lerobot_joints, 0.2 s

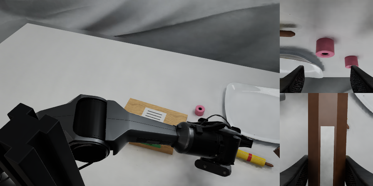R joints -41 79 -44 29 65 -107, 218 -357 145, 28 36 -89, 79 -62 0, 42. L joints -61 145 -116 49 56 90, 341 -162 61, 71 -3 -71, 4 100 0, 58. Camera -100 -86 616, 66 23 -72, 32 -95 0
{"right_j1.pos": -41.4, "right_j2.pos": 78.9, "right_j3.pos": -43.5, "right_j4.pos": 29.3, "right_j5.pos": 64.9, "right_j6.pos": -106.6, "right_grip.pos": 42, "left_j1.pos": -60.8, "left_j2.pos": 145.0, "left_j3.pos": -116.2, "left_j4.pos": 48.8, "left_j5.pos": 56.5, "left_j6.pos": 89.8, "left_grip.pos": 58}

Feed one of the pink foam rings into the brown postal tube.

{"right_j1.pos": -41.4, "right_j2.pos": 78.9, "right_j3.pos": -43.5, "right_j4.pos": 29.3, "right_j5.pos": 64.9, "right_j6.pos": -106.6, "right_grip.pos": 31, "left_j1.pos": -61.4, "left_j2.pos": 145.6, "left_j3.pos": -116.6, "left_j4.pos": 48.7, "left_j5.pos": 56.5, "left_j6.pos": 90.3, "left_grip.pos": 59}
